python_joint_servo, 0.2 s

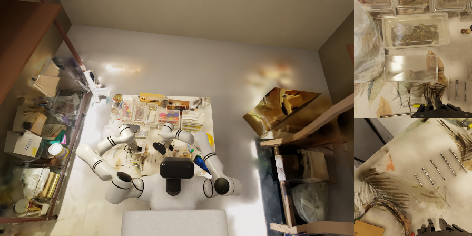R joints 93 118 -140 -38 -99 -75 102, 320 42 35, 0 1 -100, 65 76 0, 19. L joints -39 -71 118 106 107 94 -229, 272 250 104, 0 0 -100, -12 -99 0, 13. Camera -122 6 1365, 46 -2 -89, 0 -100 2
right.servo_j([1.621, 2.060, -2.447, -0.669, -1.727, -1.308, 1.773])
right.gripper.move(0.019)
left.servo_j([-0.676, -1.247, 2.067, 1.857, 1.859, 1.639, -3.988])
left.gripper.move(0.013)

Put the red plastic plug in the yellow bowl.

right.servo_j([1.620, 2.022, -2.445, -0.735, -1.727, -1.337, 1.940])
right.gripper.move(0.024)
